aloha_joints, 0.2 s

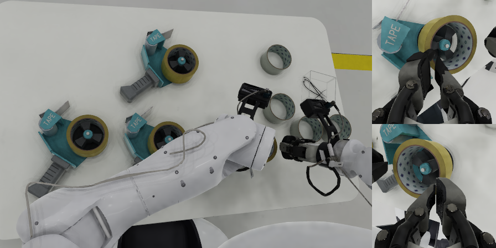R joints -54 -9 18 -122 8 23 21, 293 -237 112, 33 37 -87, 10 -93 -35, 0. L joints 56 -86 -24 -90 42 38 -58, 309 -146 112, 19 -46 -87, -41 -84 36, 0. Camera 161 205 848, 24 -25 -94, -6 -97 24
[0.971, -1.501, -0.424, -1.571, 0.730, 0.668, -1.013, 0.00, -0.950, -0.162, 0.316, -2.132, 0.145, 0.404, 0.367, 0.00]

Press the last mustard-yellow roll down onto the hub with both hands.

[0.995, -1.512, -0.423, -1.522, 0.727, 0.636, -0.974, 0.00, -0.965, -0.199, 0.299, -2.083, 0.127, 0.384, 0.354, 0.00]
